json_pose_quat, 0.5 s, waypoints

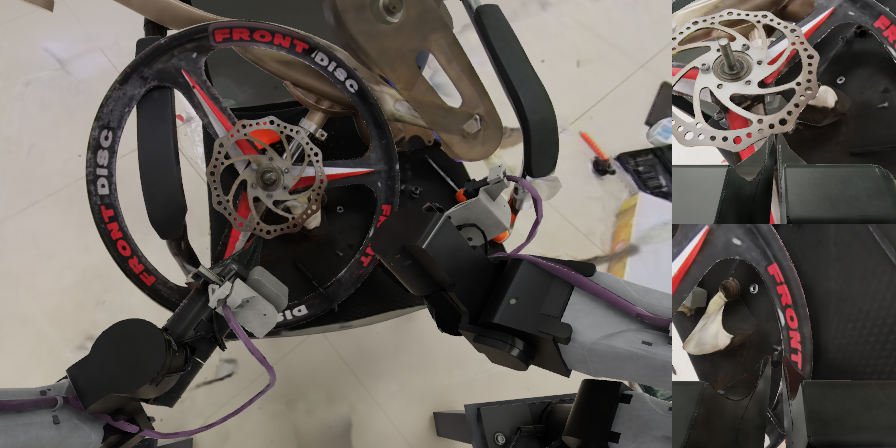R 252 -110 551, 76 1 -66, -46 -70 -55, 8. L 251 66 584, 81 -59 -5, -53 -68 -51, 2. Camera 57 3 1044, 42 -8 -90, -9 -99 5
{"right": {"position": [0.252, -0.110, 0.551], "rotation": [0.166, -0.840, 0.350, -0.380], "gripper": 0.008}, "left": {"position": [0.251, 0.066, 0.584], "rotation": [0.034, 0.606, -0.398, 0.688], "gripper": 0.002}}

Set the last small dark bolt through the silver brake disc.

{"right": {"position": [0.266, -0.060, 0.598], "rotation": [0.276, -0.805, 0.468, -0.240], "gripper": 0.000}}
